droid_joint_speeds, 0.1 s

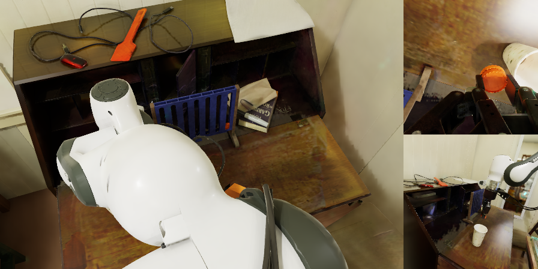R joints 16 -11 -12 -147 -1 140 -14, 454 40 153, 7 4 -100, -34 94 1, 30. Camera -4 4 908, 55 -20 -81, -34 -94 0

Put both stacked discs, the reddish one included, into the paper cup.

[0.10, 0.04, 0.09, 0.02, 0.02, -0.04, 0.02, 1.00]
